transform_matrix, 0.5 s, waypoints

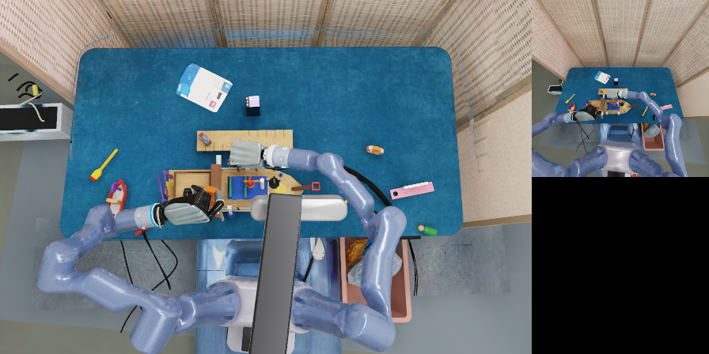R 427 86 166, -12 -1 -99, -6 100 0, 27, tips -33 84 130, -32 133 132, -28 83 92, -42 84 79, -72 98 93. L 302 170 343, 69 -46 -56, -21 -87 45, 39, tips 18 76 126, 15 138 127, 15 85 84, 29 85 71, 58 99 87. Camera 167 9 1422, 17 1 -99, 6 -100 0
right matrix: -0.990 -0.061 -0.124 0.427 -0.061 0.998 -0.007 0.086 0.124 0.000 -0.992 0.166; gripper: 0.027; thumb: -0.033 0.084 0.130; index: -0.032 0.133 0.132; middle: -0.028 0.083 0.092; ring: -0.042 0.084 0.079; little: -0.072 0.098 0.093
left matrix: 0.689 -0.215 0.692 0.302 0.192 -0.867 -0.460 0.170 0.699 0.449 -0.557 0.343; gripper: 0.039; thumb: 0.018 0.076 0.126; index: 0.015 0.138 0.127; middle: 0.015 0.085 0.084; ring: 0.029 0.085 0.071; little: 0.058 0.099 0.087

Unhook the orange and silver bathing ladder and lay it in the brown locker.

right matrix: -0.991 -0.061 -0.123 0.426 -0.060 0.998 -0.008 0.086 0.123 -0.001 -0.992 0.166; gripper: 0.032; thumb: -0.032 0.085 0.129; index: -0.031 0.132 0.131; little: -0.072 0.097 0.093
left matrix: 0.881 -0.239 0.408 0.344 -0.150 -0.959 -0.239 0.272 0.448 0.149 -0.881 0.350; gripper: 0.000; index: 0.015 0.137 0.127
